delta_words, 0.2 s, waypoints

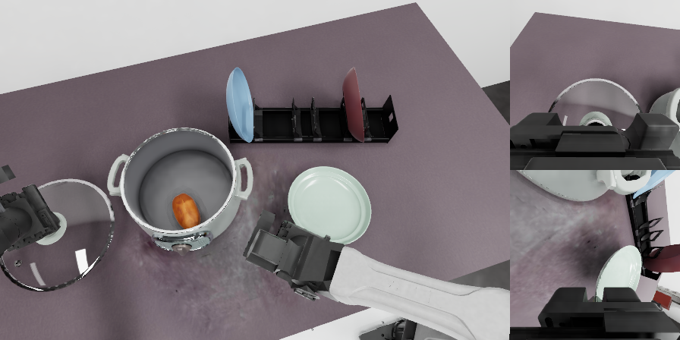R 136 688 147, 9 83 56, 39 -54 74, 3. L -449 660 172, -28 79 54, 89 0 45, 45. Camera 776, 0 91 42, 100 0 0

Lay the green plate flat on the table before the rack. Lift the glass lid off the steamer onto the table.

R right 10 down 23 near 12 tipaway 5 cw 1 tipright 6 close 3 L left 21 down 23 away 11 tipaway 4 ccw 1 tipleft 2 close 45
